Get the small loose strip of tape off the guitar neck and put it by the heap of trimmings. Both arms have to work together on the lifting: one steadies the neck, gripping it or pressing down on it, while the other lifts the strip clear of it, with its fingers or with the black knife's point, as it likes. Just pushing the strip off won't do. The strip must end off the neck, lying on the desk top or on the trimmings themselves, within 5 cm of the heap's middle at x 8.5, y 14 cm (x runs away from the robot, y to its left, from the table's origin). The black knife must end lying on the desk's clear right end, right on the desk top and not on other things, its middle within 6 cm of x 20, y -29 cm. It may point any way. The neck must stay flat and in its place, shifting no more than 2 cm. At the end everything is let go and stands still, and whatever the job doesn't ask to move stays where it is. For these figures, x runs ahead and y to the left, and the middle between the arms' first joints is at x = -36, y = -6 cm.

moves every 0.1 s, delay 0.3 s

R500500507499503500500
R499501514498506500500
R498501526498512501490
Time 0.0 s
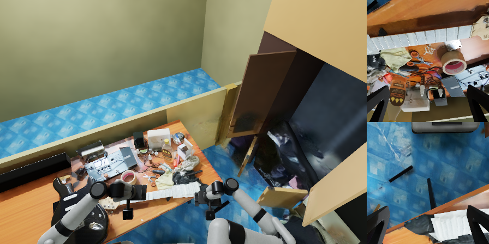C547 R529764342494600497400494499089e592707285 L438729343498595531400500496089e382695267

R496500534498515502490e491498522
R496499525498510501494e495488519
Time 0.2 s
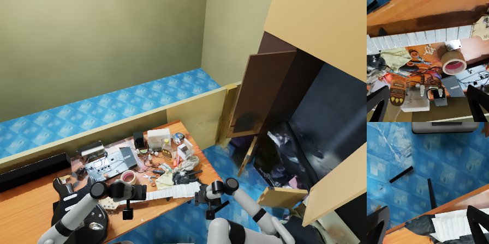C547 R530765344494600495400495503089e591708286 L438729343498595531400500496089e382695267

R497496529500510501492
R495497535499514502492
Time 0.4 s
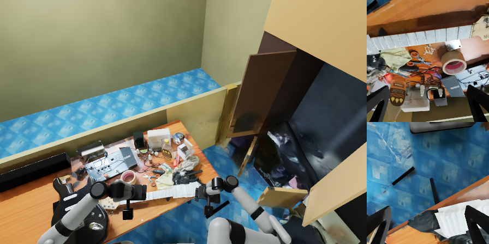C547 R529766350492599492401494515079e590709289 L438729343498595531400500496089e382695267

R496501525498511501500e492496517
R495501523497510501493e492491519
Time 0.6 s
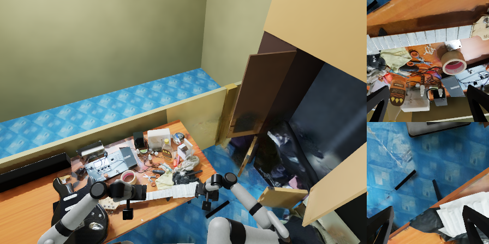C547 R528765356492599493402493521075e588708293 L438729343498595531400500496089e382695267

R497498533498513501493
R499496531500512501500
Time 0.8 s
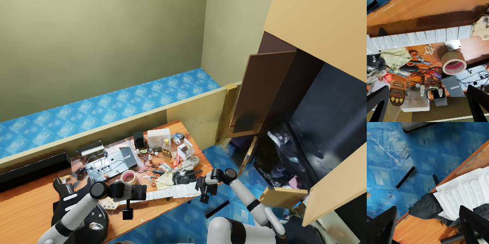C547 R528766361490599491405493530071e586708296 L438729343498595531400500496089e382695267

R494498526499510501492e490493518
R496500532497513501492e486491522
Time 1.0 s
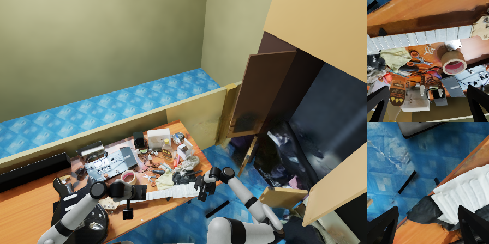C547 R528767367489599489408494540064e584708300 L438729343498595531400500496089e382695267

R499497529499511501500
R494497527499510501493
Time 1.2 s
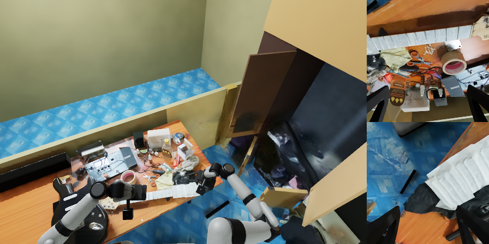C547 R527767371488599489411494545061e581708304 L438729343498595531400500496089e382695267

R494499532498513501493e482494521
R497499526498511501500e486487519
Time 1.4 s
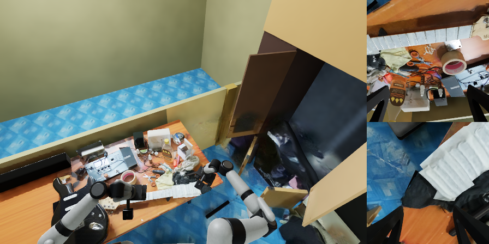C547 R528768377487598488416495554057e579707307 L438729343498595531400500496089e382695267

R496496528500510501492
R495498534498514502492
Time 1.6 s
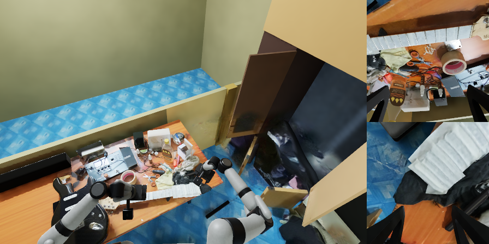C547 R526768383484598487421495562050e576707310 L438729343498595531400500496089e382695267

R493500526498511502500
R494502522498510500492e482489517
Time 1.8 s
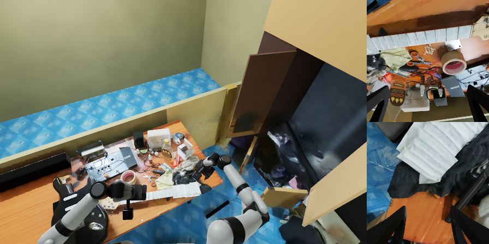C547 R526768388483598487426496567046e572706314 L438729343498595531400500496089e382695267

R495503524498511500492e479486519
R496502525499511500500
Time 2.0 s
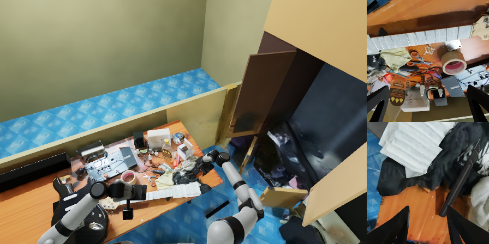C547 R525769394480597486432496574042e568705318 L438729343498595531400500496089e382695267

R491505516500509501500
R491508509500509501500
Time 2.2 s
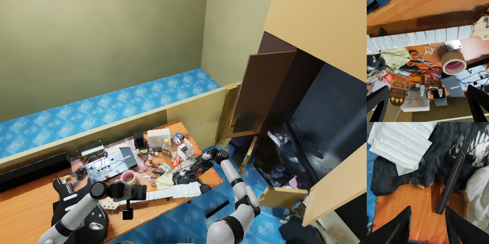C547 R526770398480597486439499579034e564704321 L438729343498595531400500496089e382695267

R496509506500508501500e493495505
R499510504499507501500e493494505
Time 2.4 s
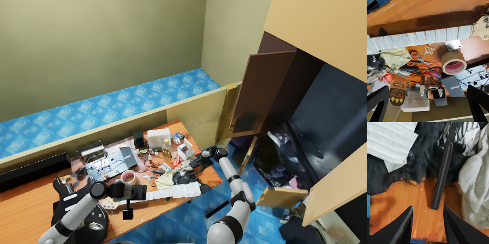C547 R523771401478597486444499583034e561703323 L438729343498595531400500496089e382695267

R500508503499505500500
R496502505501503500500
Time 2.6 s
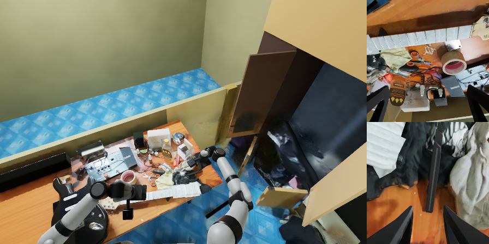C547 R522773403476596488449499586034e559703324 L438729343498595531400500496089e382695267

R495502504501502500500
R497503502500503500500
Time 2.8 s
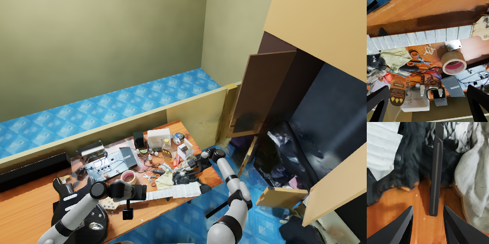C547 R523776402476596486453501588034e558703324 L438729343498595531400500496089e382695267

R499504501500503500500
R499504501e498494502
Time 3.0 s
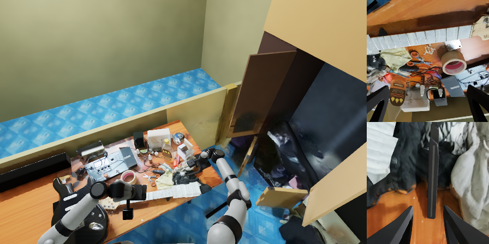C547 R522776403475596486453501588034e558703325 L438729343498595531400500496089e382695267

R499503502501502500500e498493502
hold
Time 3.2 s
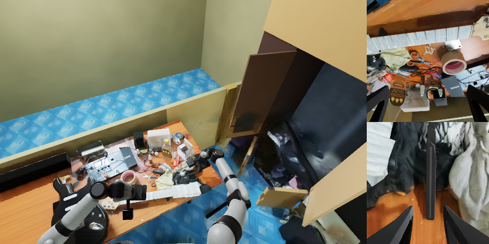C547 R522776403475596487455501589034e557703325 L438729343498595531400500496089e382695267

R498496504
R499497503
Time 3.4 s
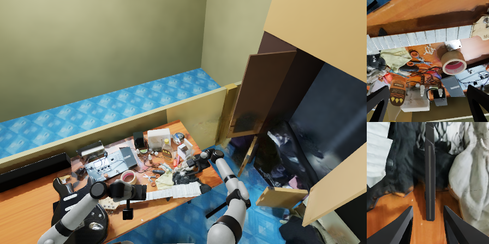C547 R522779402475596486457502590034e557703325 L438729343498595531400500496089e382695267

R498499502
R498499502
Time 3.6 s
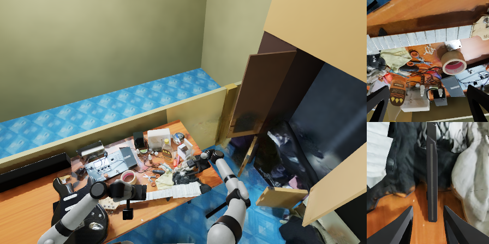C547 R522778403475596487457501590034e557702325 L438729343498595531400500496089e382695267

R498499502
R498498502
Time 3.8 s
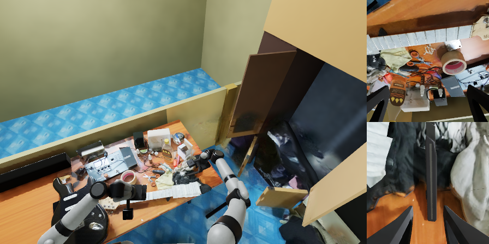C547 R522778403475596487457501590034e557702325 L438729343498595531400500496089e382695267

R499498502
hold
hold
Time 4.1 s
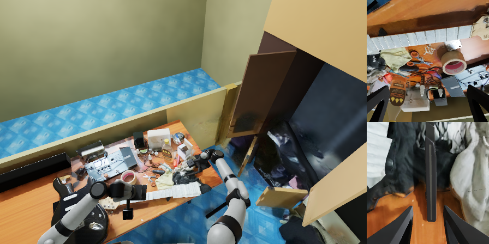C547 R522778403475596487457501590034e557702325 L438729343498595531400500496089e382695267

R499499501
R499499502
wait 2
R500498501
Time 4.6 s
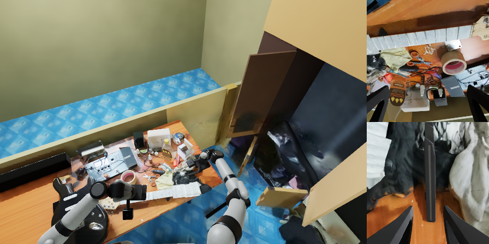C547 R522778403475596487457501590034e557702325 L438729343498595531400500496089e382695267

R500498501
hold
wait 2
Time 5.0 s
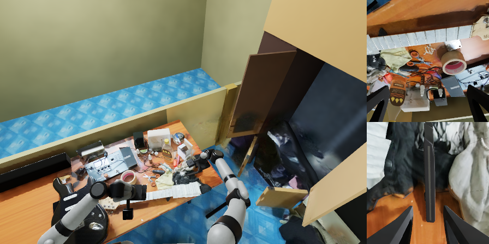C547 R521778403475596487457501590034e557702325 L438729343498595531400500496089e382695267

hold
hold
hold
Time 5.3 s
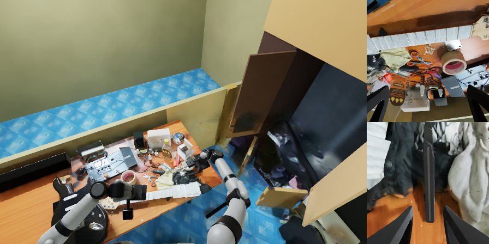C547 R521778403475596487457501590034e557702325 L438729343498595531400500496089e382695267

hold
R501509501
R501515501500498500500
R500515499
R496512499500499501495
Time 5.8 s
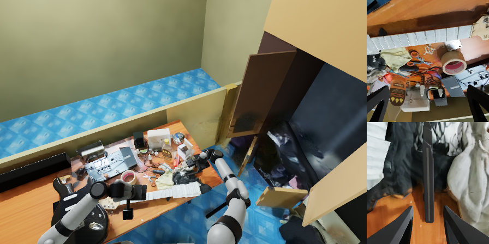C547 R521778403475596488457500590034e556702326 L438729343498595531400500496089e382695267

R496511500500499501495
R498510500
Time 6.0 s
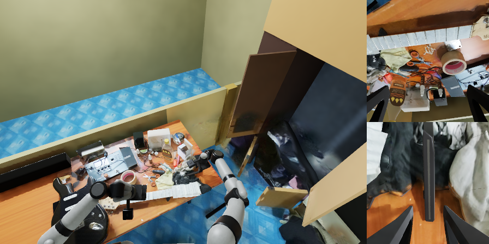C547 R522781403476596487456501590034e555703326 L438729343498595531400500496089e382695267

R498509498
R497507498
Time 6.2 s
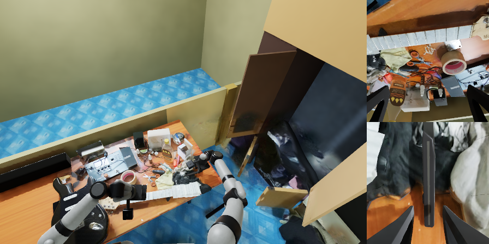C547 R522783404476596488455500589030e554704326 L438729343498595531400500496089e382695267

R497506499
R497506499
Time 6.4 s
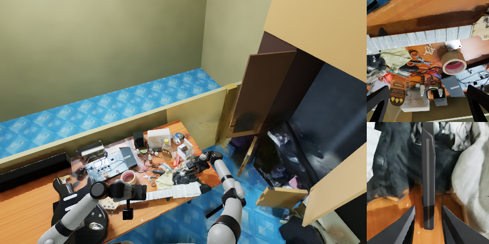C547 R521784403476596487455501589030e553704327 L438729343498595531400500496089e382695267

R498507499
R498507499
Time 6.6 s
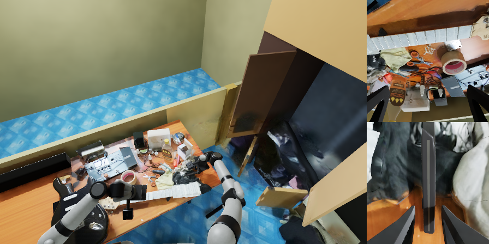C547 R521785403476596487455501589030e552705327 L438729343498595531400500496089e382695267

R498505499500500500470
R498503499500499500470
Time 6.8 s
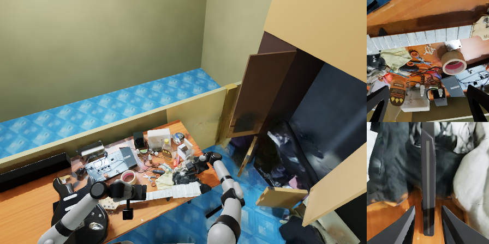C547 R521786403476596487455500589030e552705327 L438729343498595531400500496089e382695267

R499502499500499500484e497497502
R499501499500499500487
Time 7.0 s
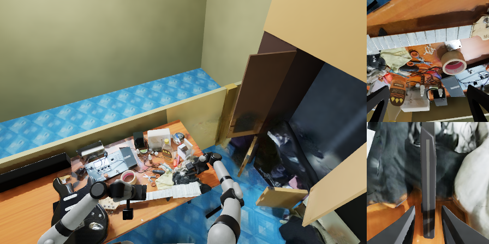C547 R521787403476596487455500589015e551705327 L438729343498595531400500496089e382695267

R499502498499500501487
R499501499499500501487
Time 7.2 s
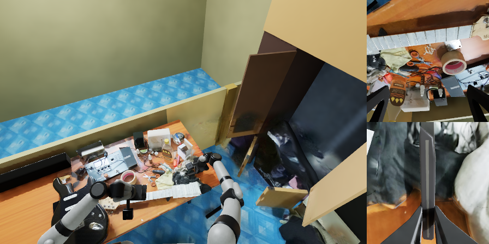C547 R521787403476596488455500590013e551705327 L438729343498595531400500496089e382695267

R499502498
R499501498
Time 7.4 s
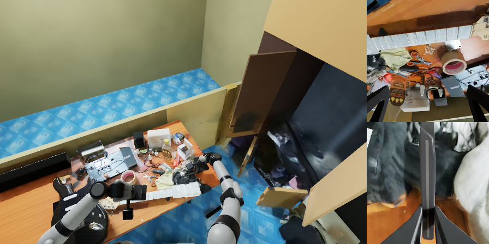C547 R521787403476596488456500590013e551705327 L438729343498595531400500496089e382695267

R499501498
R499501499
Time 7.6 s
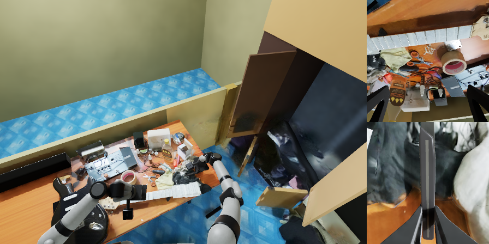C547 R521787403476596488456500590013e551705327 L438729343498595531400500496089e382695267

hold
R499501498
R498501498
R499501498
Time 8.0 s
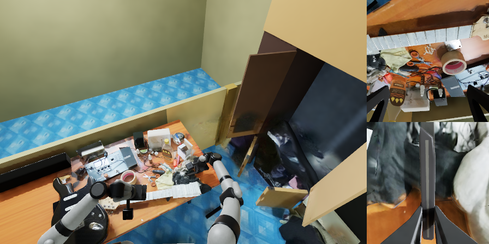C547 R521787403476596488456500590013e551704327 L438729343498595531400500496089e382695267

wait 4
R500492499500502499490
R500483499500504498490
R505480499500509496490
R512476503501515494490
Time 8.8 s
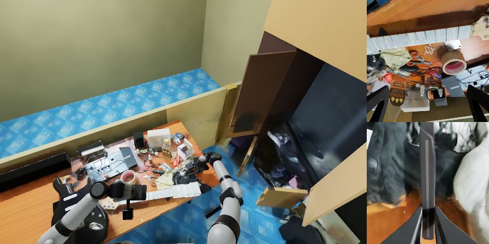C547 R519786403475596487456500590013e552704327 L438729343498595531400500496089e382695267

R523484501501517493490
R530491499501517493490
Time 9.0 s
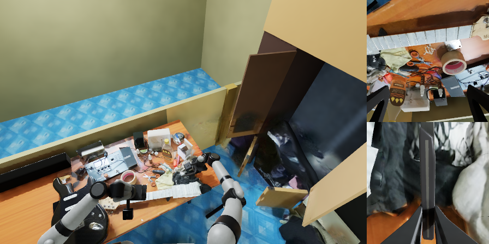C547 R518783402476596488461502592013e555702326 L438729343498595531400500496089e382695267

R537498497500518493490
R539501496501518493490
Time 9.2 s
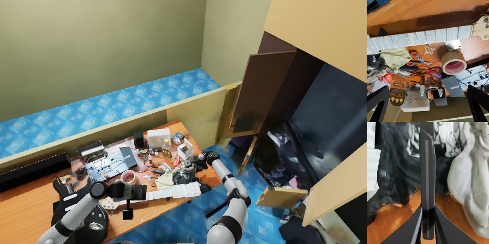C547 R521779402479597491472503596013e559700324 L438729343498595531400500496089e382695267

R536500497501517493490
R535500497501517493490
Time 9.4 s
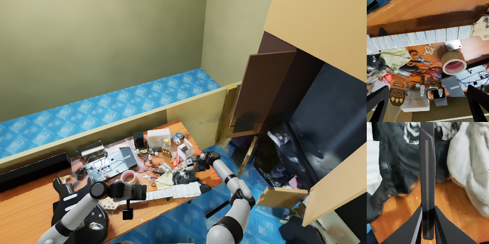C547 R526779402482598493482504598013e561698323 L438729343498595531400500496089e382695267

R533503498501518493490
R529507497500517494490
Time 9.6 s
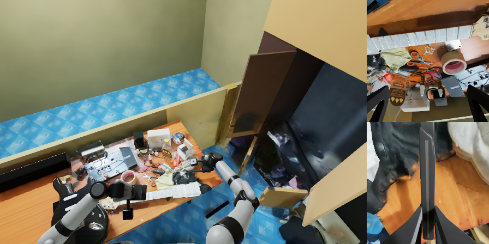C547 R535779401486599495498504600013e565697321 L438729343498595531400500496089e382695267

R517506497500510496490
R508510499501509497490
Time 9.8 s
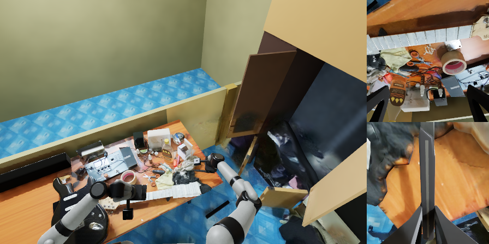C547 R542780401491600498511503599013e566696320 L438729343498595531400500496089e382695267

R507514499500511496490
R504516498499510496490
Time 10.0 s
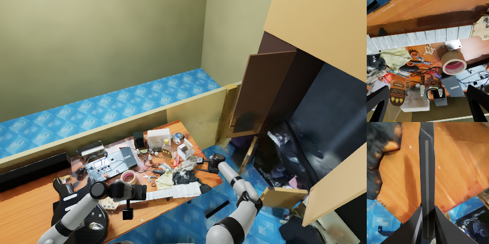C547 R545780401493600499519502598013e566696320 L438729343498595531400500496089e382695267

R498513500500506498490e493513502
R498509502501504498490e496511501
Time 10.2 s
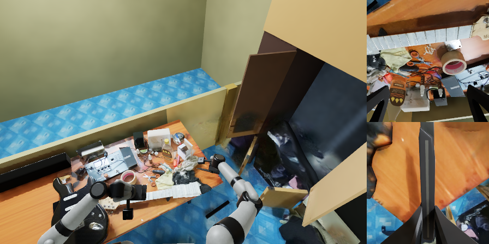C547 R548782401496600499527502596013e565697320 L438729343498595531400500496089e382695267

R501509500500504499490
R499506501
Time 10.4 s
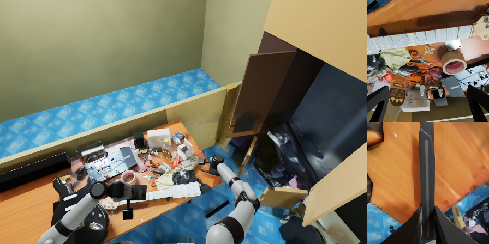C547 R547785400498600499531502595013e564699321 L438729343498595531400500496089e382695267

R500503503
R503503502
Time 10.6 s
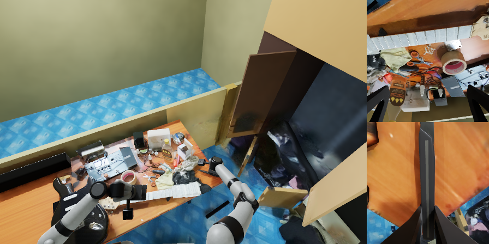C547 R547787399499600498533502594013e564701321 L438729343498595531400500496089e382695267

R502503502
R501505502
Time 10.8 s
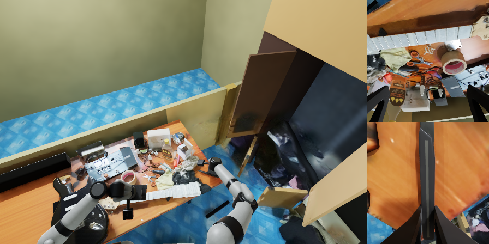C547 R547788400498600498534502594013e563702321 L438729343498595531400500496089e382695267

R501505503
R501503503
